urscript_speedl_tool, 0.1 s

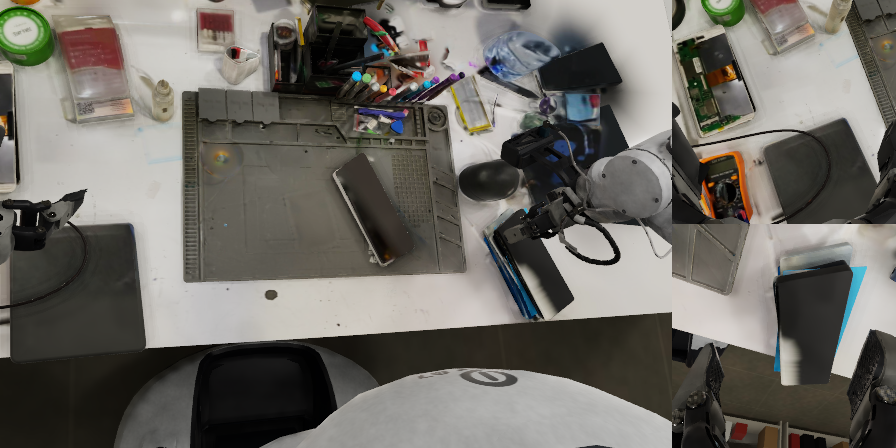R 520 737 205, 0 100 0, 87 1 49, 91. L -159 631 186, 17 61 77, 98 0 -21, 120. Camera 856, 27 93 23, 96 -28 0

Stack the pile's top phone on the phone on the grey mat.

speedl(in_tool([-0.034, 0.041, -0.003, 0.00, 0.00, 0.00]), a=5) # right
rq_move(60) # right
speedl(in_tool([0.000, 0.000, 0.000, 0.00, 0.00, 0.00]), a=5) # left
rq_move(0) # left
